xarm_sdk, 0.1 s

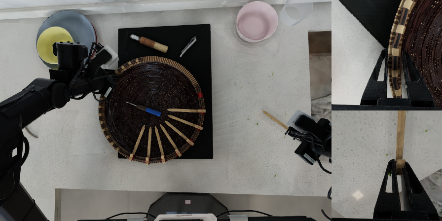R 246 -321 62, 18 19 -96, 75 -66 1, 7. L 455 185 47, 31 -35 -88, -74 -67 0, 14. Camera 297 -26 706, 6 9 -99, -6 -99 -10
right.set_servo_cartesian([245.5, -321.0, 61.9, 179.5, -15.3, 48.5])
right.set_gripper_position(59)
left.set_servo_cartesian([455.2, 184.6, 47.3, 179.9, -27.8, -47.8])
left.set_gripper_position(117)

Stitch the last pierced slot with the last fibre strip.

right.set_servo_cartesian([262.5, -306.3, 60.4, 180.2, -14.8, 54.5])
right.set_gripper_position(0)
left.set_servo_cartesian([452.3, 180.9, 46.4, 179.8, -27.6, -48.4])
left.set_gripper_position(0)
